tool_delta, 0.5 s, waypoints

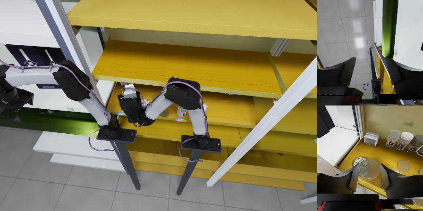R -163 719 622, -25 10 96, 97 -1 26, 58. L -634 637 468, -47 87 14, 19 -6 98, 87. Camera 841, 0 79 62, 100 0 0

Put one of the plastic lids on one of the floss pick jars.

R500481516499501502489 L500500500500500500500
